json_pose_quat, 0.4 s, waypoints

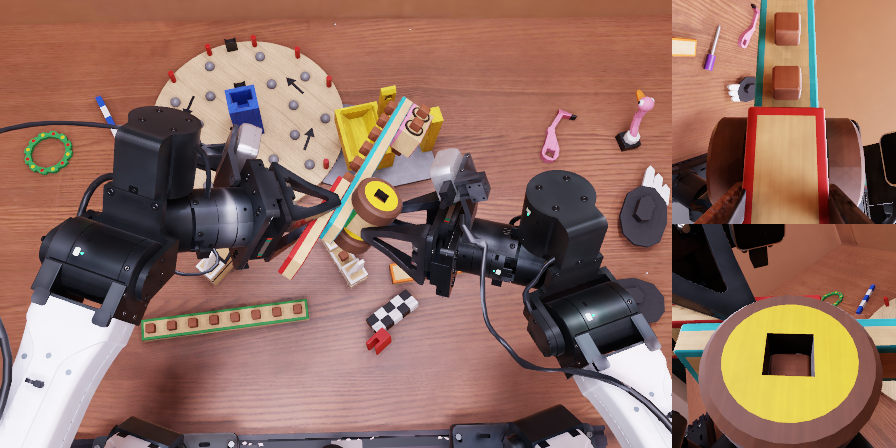R 243 -38 316, 32 92 -24, 81 -40 -43, 31. L 251 26 341, 21 -87 -46, 26 -40 88, 31. Camera 48 24 895, 32 -2 -95, -3 -100 1
{"right": {"position": [0.243, -0.038, 0.316], "rotation": [0.462, -0.731, -0.296, -0.407], "gripper": 0.031}, "left": {"position": [0.251, 0.026, 0.341], "rotation": [0.522, 0.836, 0.170, 0.019], "gripper": 0.031}}

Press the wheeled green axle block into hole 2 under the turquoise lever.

{"right": {"position": [0.244, -0.039, 0.325], "rotation": [0.452, -0.731, -0.292, -0.419], "gripper": 0.000}, "left": {"position": [0.223, 0.011, 0.333], "rotation": [0.530, 0.833, 0.146, -0.059], "gripper": 0.000}}
